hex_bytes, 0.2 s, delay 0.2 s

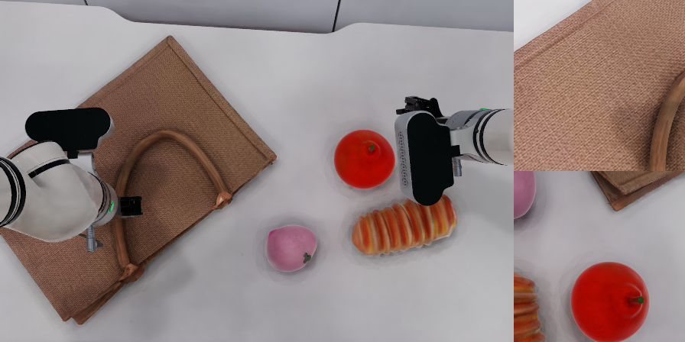R 205 832 322, -24 90 36, -13 -40 91, 55. L -198 905 232, -2 98 18, 100 0 9, 13. Camera 937, 0 95 31, 100 0 0

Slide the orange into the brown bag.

7D07A68B980080080000084986F7267E57C2762FFF
